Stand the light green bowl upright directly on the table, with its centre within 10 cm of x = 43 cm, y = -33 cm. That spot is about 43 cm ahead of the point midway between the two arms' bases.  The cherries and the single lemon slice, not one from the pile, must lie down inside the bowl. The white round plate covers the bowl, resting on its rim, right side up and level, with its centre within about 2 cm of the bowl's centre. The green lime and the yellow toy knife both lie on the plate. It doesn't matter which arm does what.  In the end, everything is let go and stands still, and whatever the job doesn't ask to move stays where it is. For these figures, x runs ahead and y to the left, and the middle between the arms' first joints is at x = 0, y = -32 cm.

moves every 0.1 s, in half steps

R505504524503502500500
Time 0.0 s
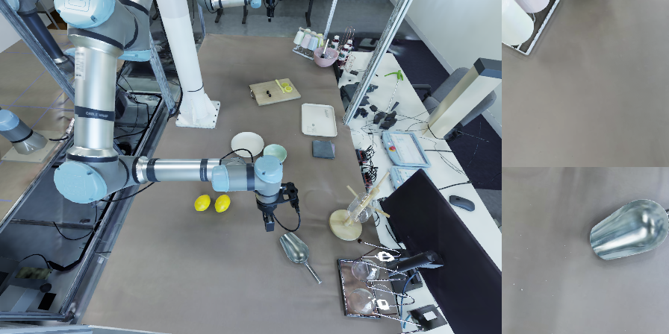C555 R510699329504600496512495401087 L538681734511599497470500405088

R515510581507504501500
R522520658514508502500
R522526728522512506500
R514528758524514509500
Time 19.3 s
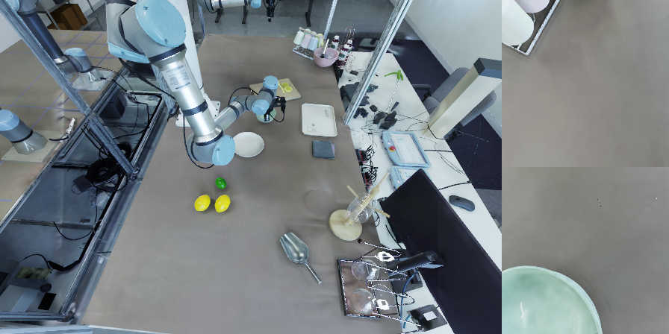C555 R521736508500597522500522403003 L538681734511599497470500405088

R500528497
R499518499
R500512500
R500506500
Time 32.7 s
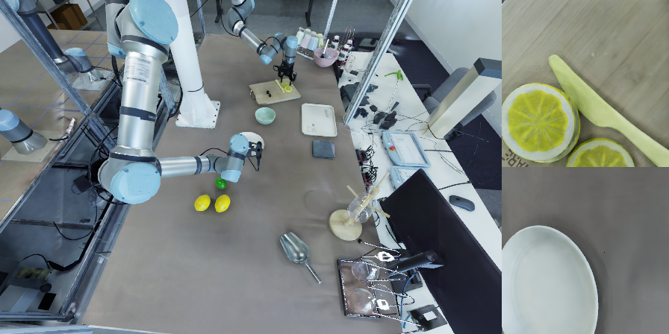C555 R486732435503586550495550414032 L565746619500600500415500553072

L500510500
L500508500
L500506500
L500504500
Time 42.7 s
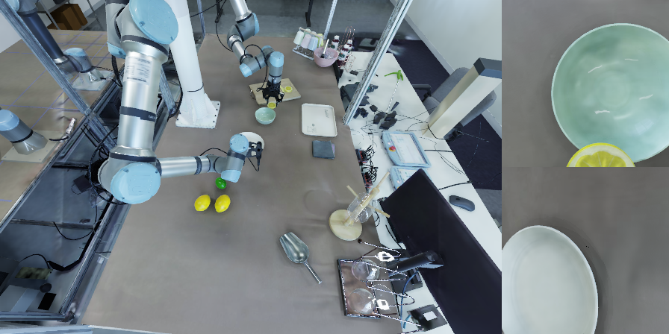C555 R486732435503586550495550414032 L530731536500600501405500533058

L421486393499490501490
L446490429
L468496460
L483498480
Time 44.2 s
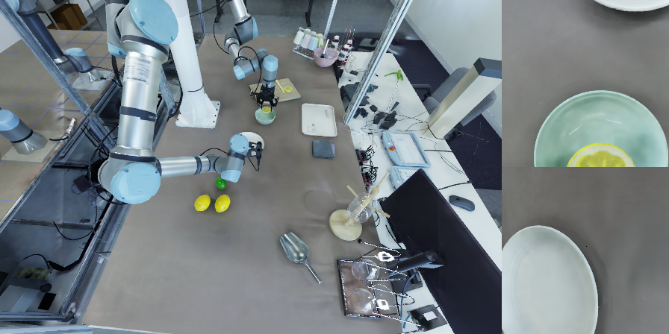C555 R486732435503586550495550414032 L522729524500600500404499529058

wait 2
L499512499
L499524499
L497536497
L497532497
L496536499
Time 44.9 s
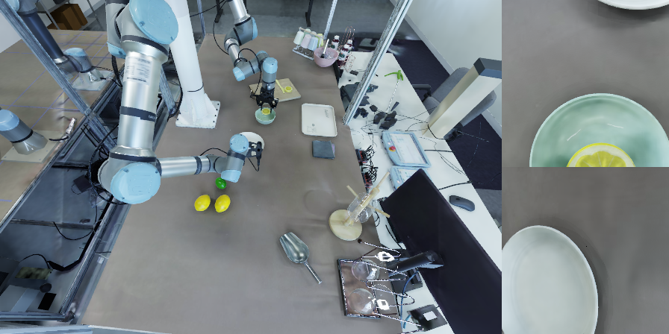C555 R486732435503586550495550414032 L522733524500600500404499529058

L497540500
L497544500
L497548500
L496550502
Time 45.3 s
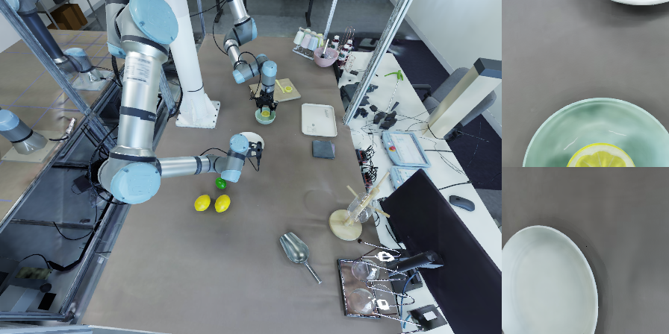C555 R486732435503586550495550414032 L521737524500600500404500529058

L496550502
L497550503
L500550503
L500540503
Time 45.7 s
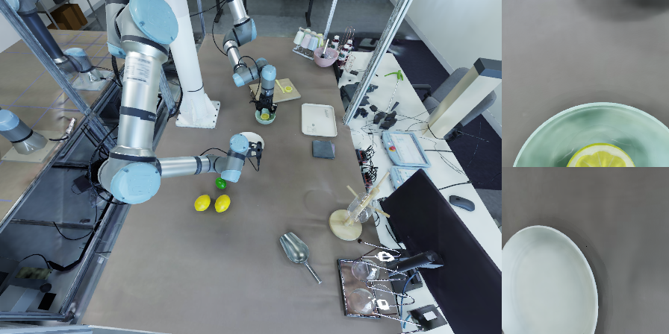C555 R486732435503586550495550414032 L521743523500600500404500529058

L500532503
L500520503
L500512500
L500506500500500500514
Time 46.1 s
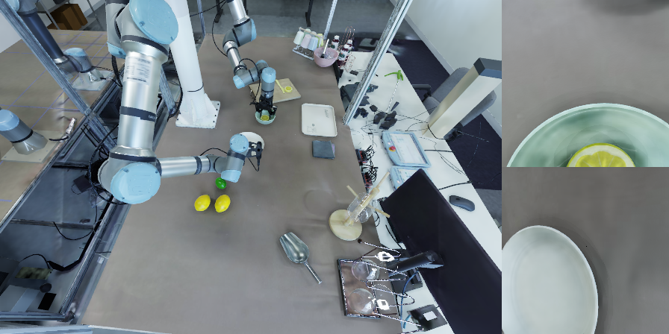C555 R486732435503586550495550414032 L521746524500600500404499529058

L500504500500500500510
L500502500500500500510
L500502500500500500510
hold
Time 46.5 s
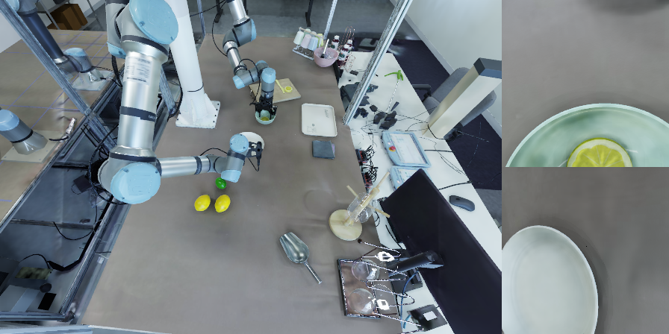C555 R486732435503586550495550414032 L521746524499600500404499529068

hold
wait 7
L500486500
L500474500
L500462500
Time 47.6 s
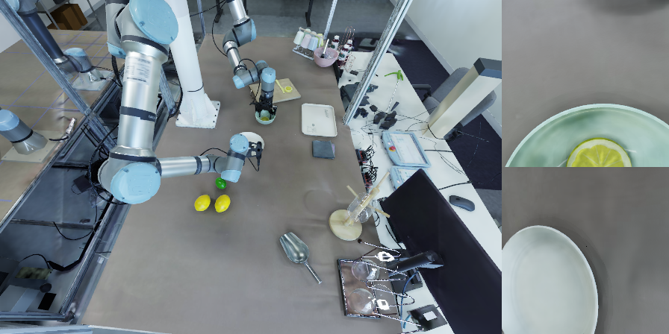C555 R486732435503586550495550414032 L520745524499600500404499529068

L501454501
L504458501
L504458504
L504456504
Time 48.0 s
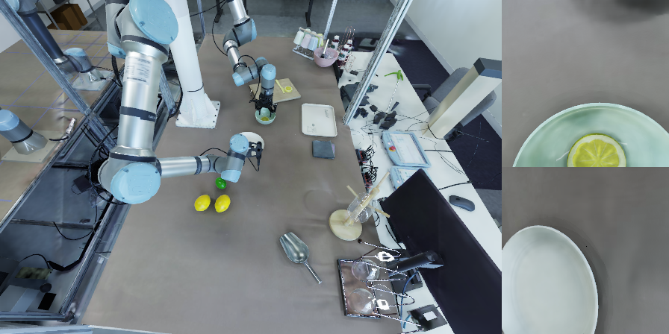C555 R486732435503586550495550414032 L520740523499600500404499529068

L504454504
L504452504
L504450504
L503450503
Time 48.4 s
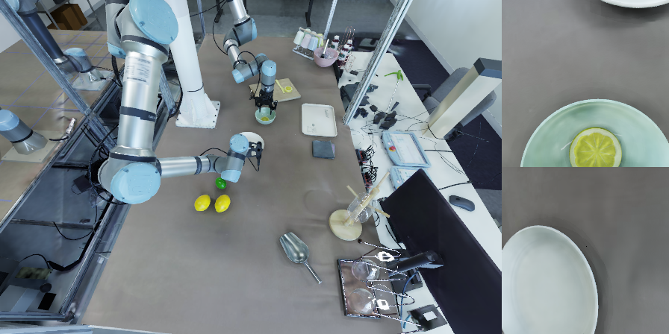C555 R486732435503586550495550414032 L520735524499600500404499529068

L503448503
L503456503
L503454500
L503454500
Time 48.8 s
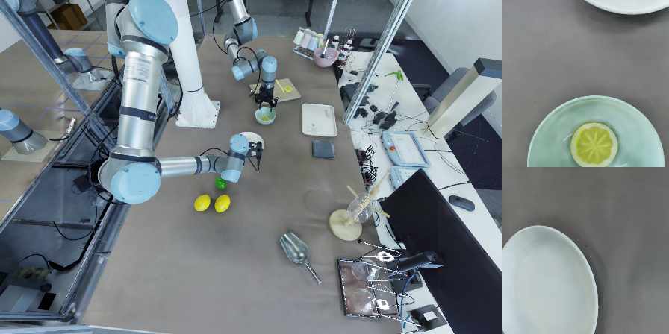C555 R486732435503586550495550414032 L520730524499600500404499529068

L503450500
L503456500
L504466501
L504478501
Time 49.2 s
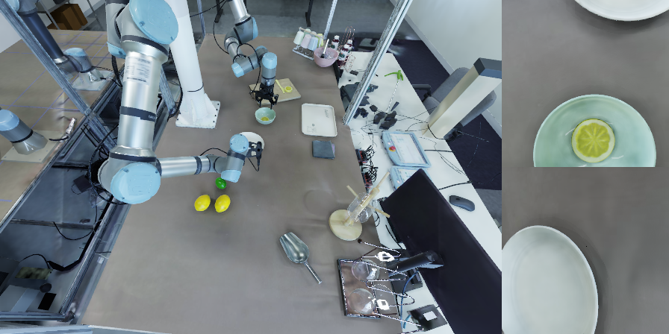C555 R486732435503586550495550414032 L520725524499600500404499529068

L504486501
L503492500
L503494500
L503496500
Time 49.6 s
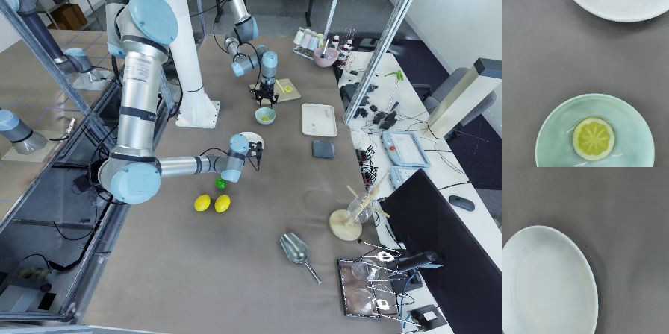C555 R486732435503586550495550414032 L521724524499600500404499529068

hold
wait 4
L504508520500496500500
L516526571500482500500
L533546649501462499500
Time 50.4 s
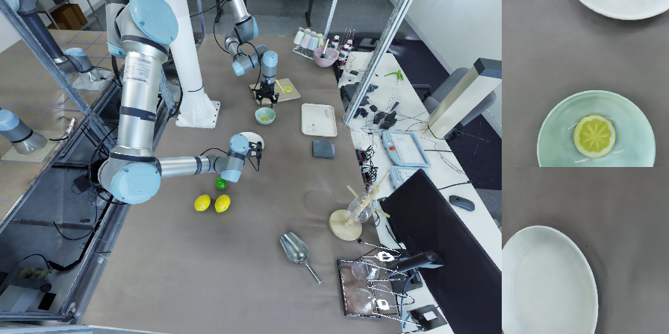C555 R486732435503586550495550414032 L522724526500600500404500527068

L542562733501442499500
L537552706501448499500
L535550753500436500500
L526540783500428500500
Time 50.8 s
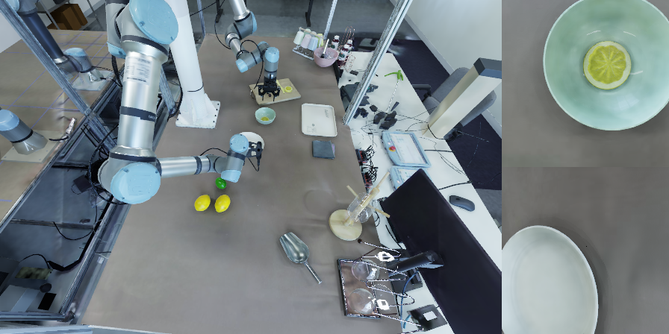C555 R486732435503586550495550414032 L526731552500600500400500504068

L517528731500442500500
L507516745500438500500
L498506728500442500500
L494500691500450500500
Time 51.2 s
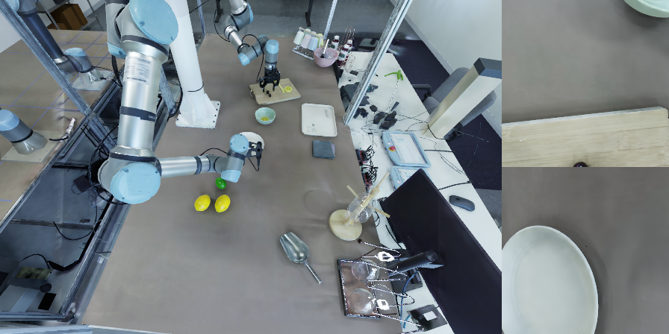C555 R486732435503586550495550414032 L528734581500600500402500479068

L492498639500464500500
L494496587500478500500
L495498547500488500500
L497500524500494500500
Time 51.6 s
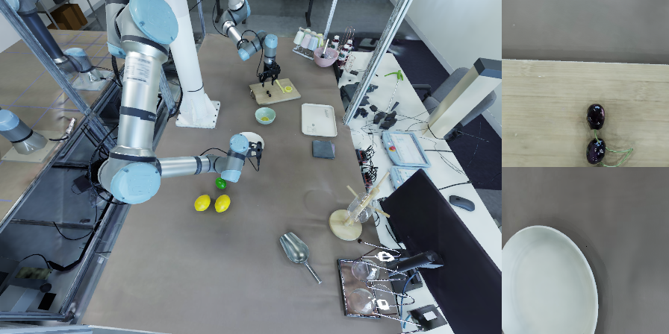C555 R486732435503586550495550414032 L527733594500600500405500467068

L498500511
L499500507
hold
hold
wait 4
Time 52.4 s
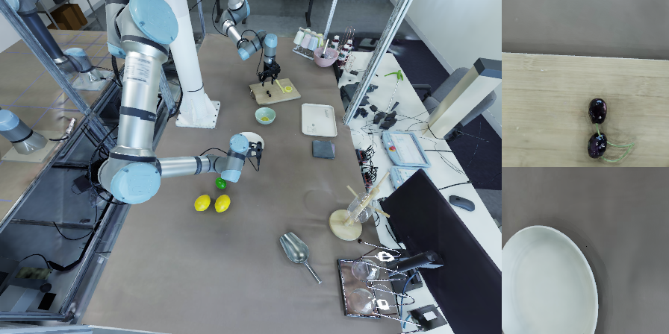C555 R486732435503586550495550414032 L527733595500600500406500466068

hold
hold
L502506489500500500475
L506512478500500500475
L510518468500500500475
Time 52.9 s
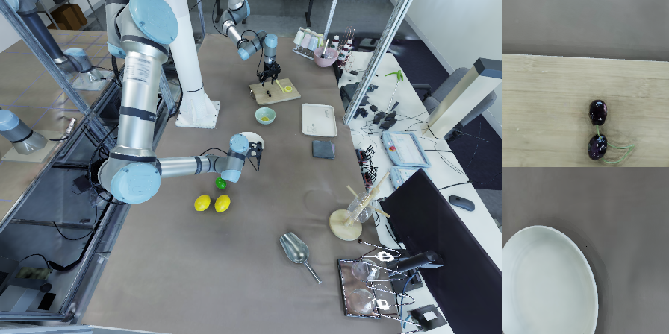C555 R486732435503586550495550414032 L528733595500600500406500466061

L510520468
L510524466500502500488
L510524463
L511526461
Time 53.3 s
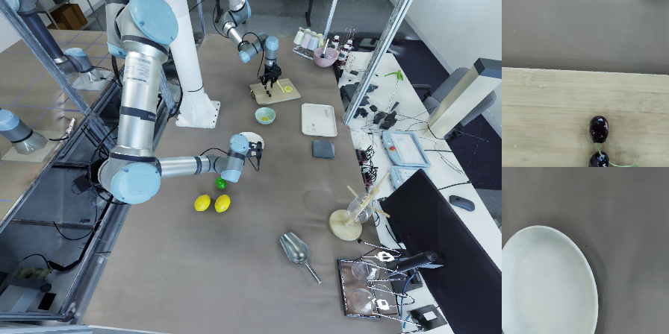C555 R486732435503586550495550414032 L529736591500600500406500466042

L511528458
L511528458
L508522467
L507526471
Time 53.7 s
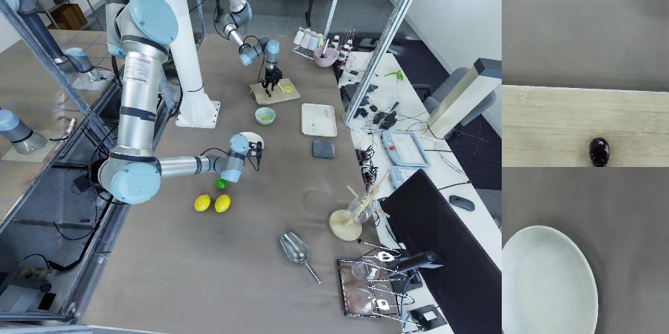C555 R486732435503586550495550414032 L531738586500600500406500467042

L506530473
L505530477
L503536481
L502540486
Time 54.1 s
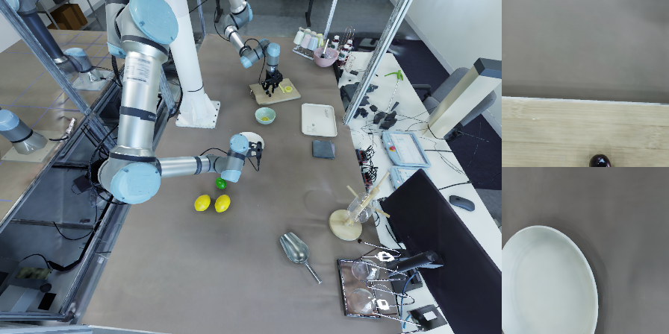C555 R486732435503586550495550414032 L531742584500600500406500467043

L501534490
L500528494
L498520496
L497512497
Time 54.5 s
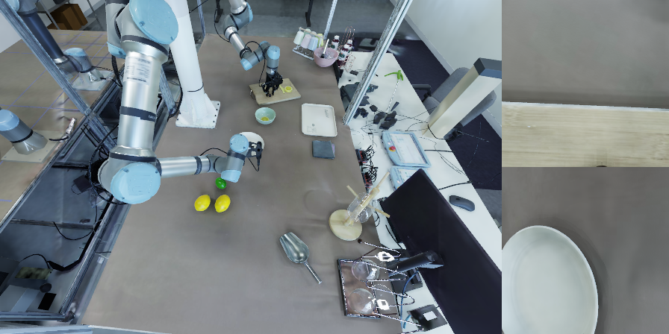C555 R486732435503586550495550414032 L532745583500600500406500467043

L497508497500502500460
L497506497500502500460
L497504497500502500460
L499504499
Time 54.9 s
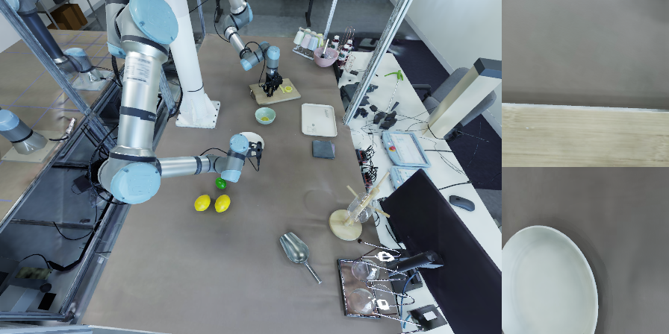C555 R486732435503586550495550414032 L532745583500600500406500467022

L499504499500502500471
L499504499500500500486
L499504499501500501488
L499504499501500501488
L497504500501500501488
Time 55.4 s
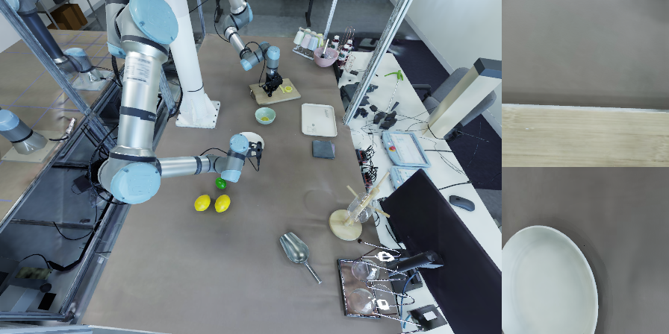C555 R486732435503586550495550414032 L532746583500600500405500467013

hold
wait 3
L499490499
L499478499
L499466499
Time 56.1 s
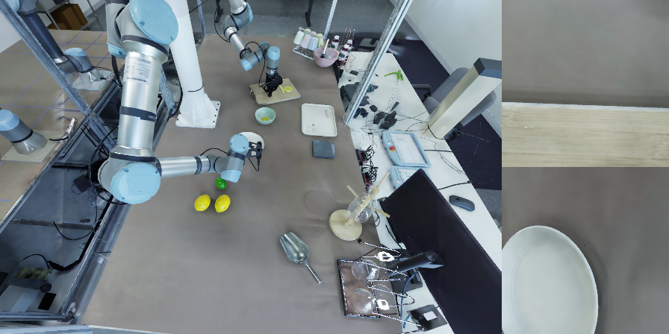C555 R486732435503586550495550414032 L531745583499600501405500467013

L500454497
L503456500
L503456500
L503454500
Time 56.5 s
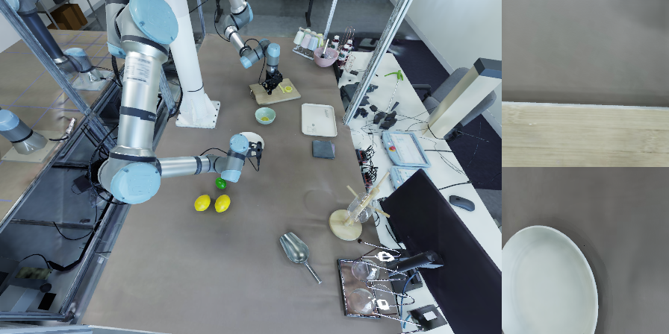C555 R486732435503586550495550414032 L531740583499600500405500468013

L503452503
L503450503
L503448503
L503448503
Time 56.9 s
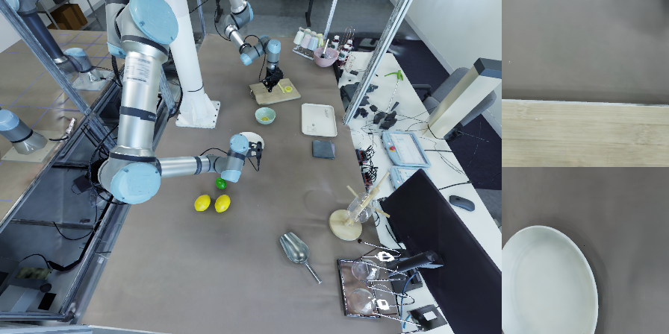C555 R486732435503586550495550414032 L531735583499600500405500468013

L501448501
L501456501
L501456501
L503454500
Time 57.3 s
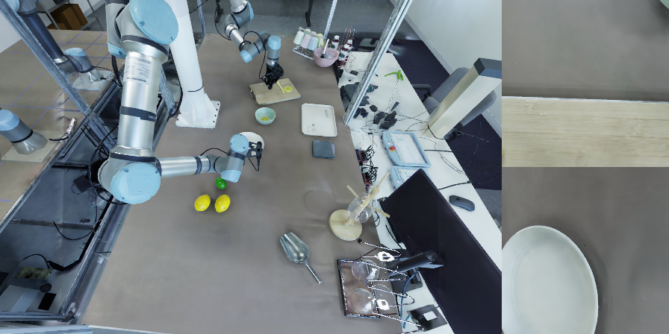C555 R486732435503586550495550414032 L531730583499600501405500467013

L503450500
L503456500
L503466500
L503478500
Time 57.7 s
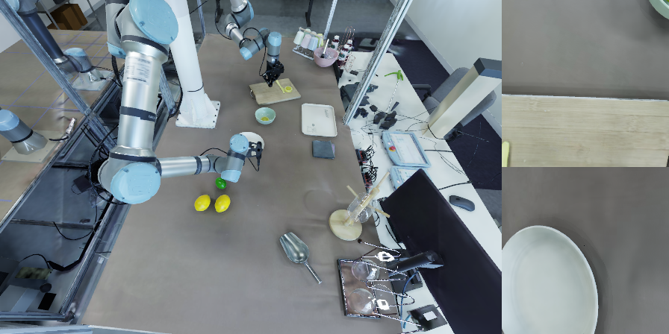C555 R486732435503586550495550414032 L531725583499600501405500467013

L503486500
L504490498
L503494500
L501496499
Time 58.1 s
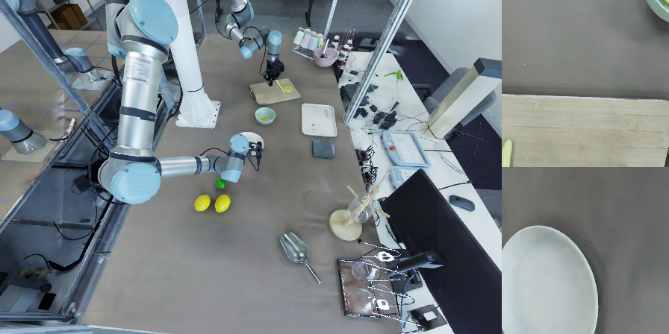C555 R486732435503586550495550414032 L531724583499600500405500467013

hold
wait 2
L502506483
L504518436
L504534368
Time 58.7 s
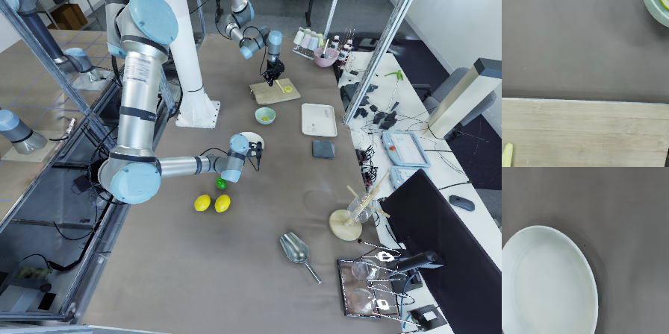C555 R486732435503586550495550414032 L532723580500600500405500467013

L496546293
L481548229
L481538272
L465528250
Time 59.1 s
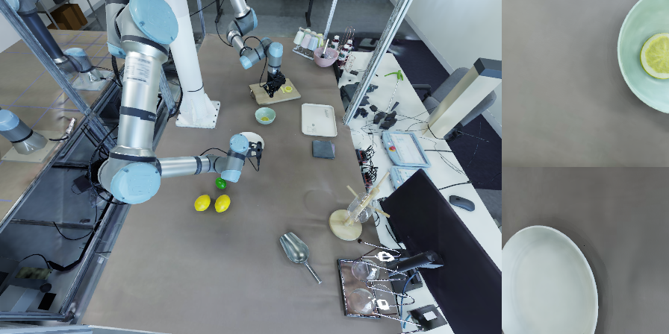C555 R486732435503586550495550414032 L531729554500600500405500467013

L451516247
L457510301
L451502310
L458498351
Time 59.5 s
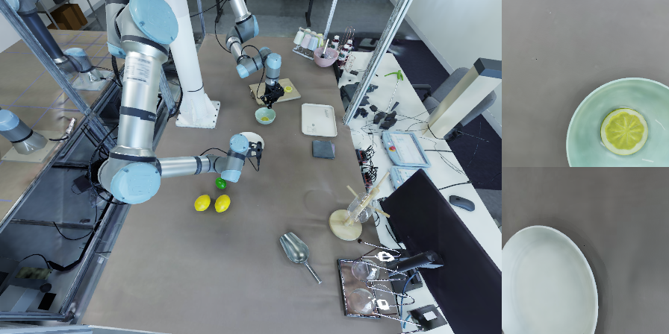C555 R486732435503586550495550414032 L526730528500600500405500467013

L467498394
L477500433
L485502462
L492504482
